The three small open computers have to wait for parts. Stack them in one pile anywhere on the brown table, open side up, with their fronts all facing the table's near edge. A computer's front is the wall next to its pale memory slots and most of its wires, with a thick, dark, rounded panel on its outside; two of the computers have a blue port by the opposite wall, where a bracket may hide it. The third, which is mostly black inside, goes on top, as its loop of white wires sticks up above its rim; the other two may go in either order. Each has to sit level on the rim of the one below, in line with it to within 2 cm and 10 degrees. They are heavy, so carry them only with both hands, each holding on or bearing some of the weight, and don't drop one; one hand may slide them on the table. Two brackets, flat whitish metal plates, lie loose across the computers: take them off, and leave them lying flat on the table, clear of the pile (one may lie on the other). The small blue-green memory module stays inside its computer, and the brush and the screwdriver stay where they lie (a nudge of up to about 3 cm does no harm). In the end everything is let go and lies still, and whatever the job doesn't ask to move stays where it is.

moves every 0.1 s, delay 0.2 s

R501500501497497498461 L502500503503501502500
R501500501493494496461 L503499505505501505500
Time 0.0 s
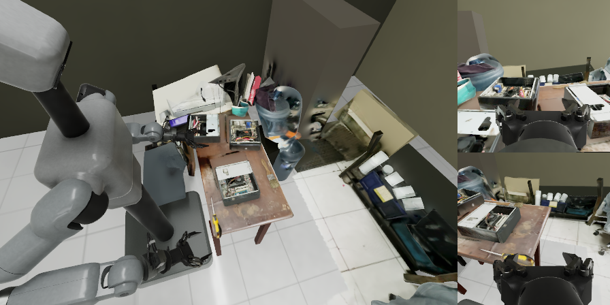C553 R483718299568560542551503414090e345648244 L478718434595530510510502401089e320693418

R502501503489491496471 L506496509508502507500
R503501505487489495490 L508495510510503507500e514504531
R505500507486488494500 L509495511510504507500e516503535
R506500507486488495500 L508497510510504508500
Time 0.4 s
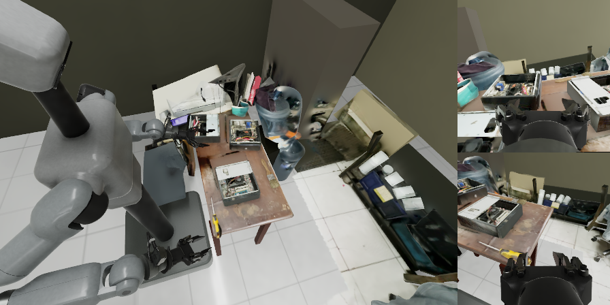C553 R484719299567561542559490420052e348647241 L479719436592537511507511401089e323694423

R507500509486488496500 L508496510510504509500
R508500509486487496500 L509496509509504509500
R508500511486487496500 L509496510510505508500
R508500511485487496500 L508498509510505508500
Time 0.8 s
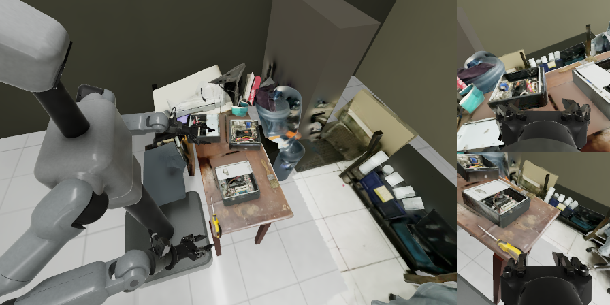C553 R487719301565565539570470435051e356644234 L482719441587548512500526403089e331693440

R509499513486486496500 L506502512512506510500e548423608
R510500513486486496500 L506502510510507510500e549433572
R510501512486486497500 L507501511510506510500
R510500514487485497500 L508500513510506509500
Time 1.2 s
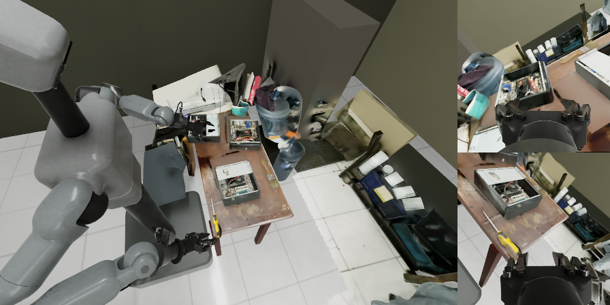C553 R490719305561570537578455456051e370642226 L485718445582556513489537408089e347672476

R512500514487485497500 L507501513509506509500
R512501513486486498500e555486488 L507502514509506509500
R513501514486485498500e557486491 L507501515510506510500e541447517
R512501516487484498500 L507502516510506511500e542444513
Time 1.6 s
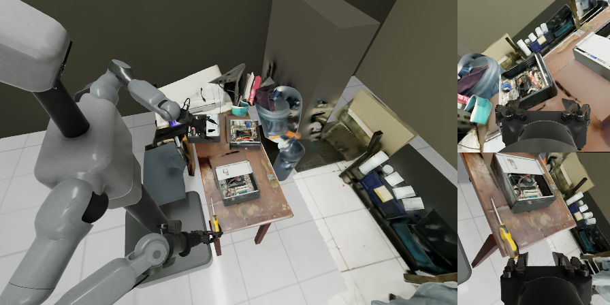C553 R494720309557575534582446481051e388639220 L488719449575565513476545414089e364651491

R513502515487484498500 L507502521511507512500e546436509
R513502515487485498500 L508501525512508513500e547431505
R513502515487485499500 L508501529513509514500e547429500
R513502517488484500500 L508500534514509514500e545431495
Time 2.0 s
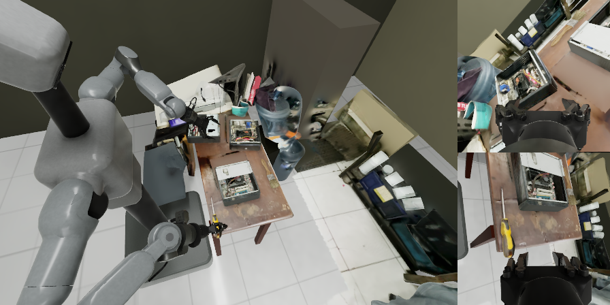C553 R499721314551580531582444509051e409634218 L490720449569572512464548420089e377636495

R516501517488484499500 L509499534513508512500e539440491
R516501518488483499500 L509499527510507509500
R515501519489483499500 L506504516507507510500
R516501518489484499500 L507504515507507510500e530469486
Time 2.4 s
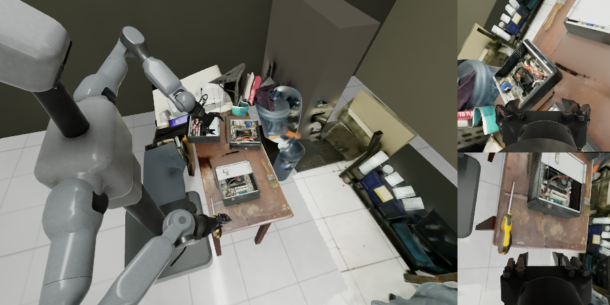C553 R503722319544586526578449536051e428630221 L493721458557580516446552434089e393614493

R515502518490484500500 L509503515507507509500e532467482
R516502520490483501500 L508503516507508509500
R517503519490483501500 L508504516506508509500
R517502520490483500500 L508504516506508509500e532472476
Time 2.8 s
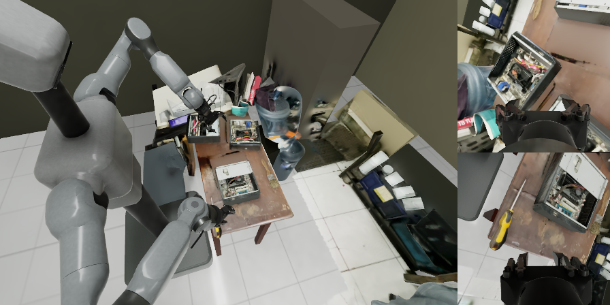C553 R508724326537590523567457561051e446626228 L496723462547587517431548445089e405602487

R516503519490483501500 L508504515505508509500e535470471
R516503521491483502500 L508503517506508509500
R517503521491483502500 L507505518506508510500
R516504521491483502500 L508506515505508510500e529489474
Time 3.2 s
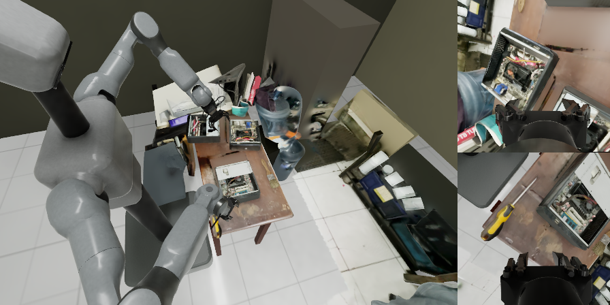C553 R514726333529594518551469580051e461620239 L499725467537591518419541458089e418593477

R516505521492483502500 L508506515504508509500e529491473
R515506522492483503500 L507506516504508509500
R514507521492483503500 L507507517504509510500
R514507523493482504500 L508507515503509510500
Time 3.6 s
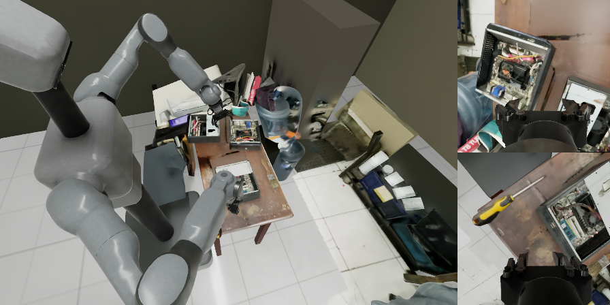C553 R519728341521597513530481594051e473616252 L501728471526595519409531471089e429589468

R514508523493482504500 L509506515503509509500
R515508523494483504500 L509507515503509509500
R513508522495484504500 L508507514503508509500
R512508519495487504500 L507506512502506507500
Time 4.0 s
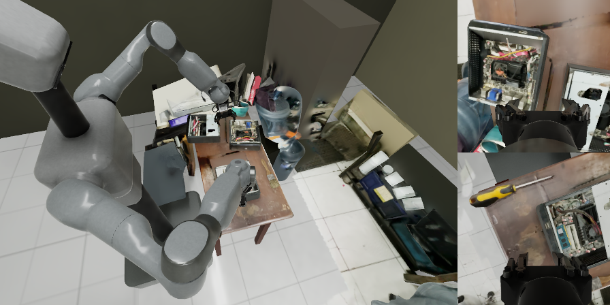C553 R524731349512599508505492600051e482615267 L504731476515597520403518485089e437592461

R509507516496490503500 L506504510502505505500
R505504511498495501500 L503502507501503503500
R503503508499496501500 L503502505501503503500
R503503508499494502500 L502503505501503503500
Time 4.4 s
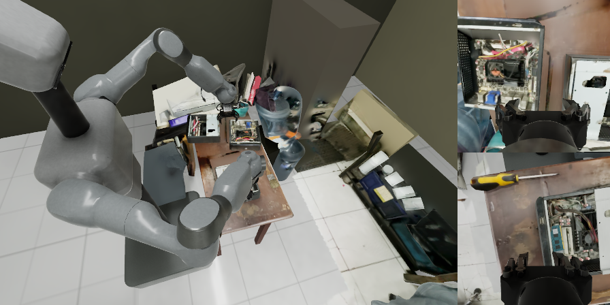C553 R528734356506600503489498599051e487616280 L506733480507598521401508494089e442596457

R505503508499494502500 L503503504501503503500
R504503508499496502500 L502502505501502503500
R503503507499496501500 L502502504500502502500e501507503
R502502507499496501500 L502502504500502502500e500507504
